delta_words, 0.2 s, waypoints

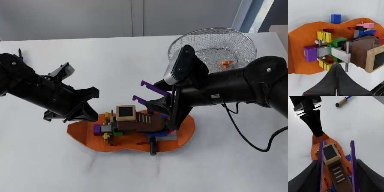R 26 426 287, -77 57 27, 37 5 93, 49. L -127 514 286, 58 81 5, 81 -58 4, 0. Camera 643, 0 83 56, 100 0 0

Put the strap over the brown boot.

R right 28 down 29 away 5 tipaway 5 ccw 21 tipright 5 close 42 L right 0 tipaway 0
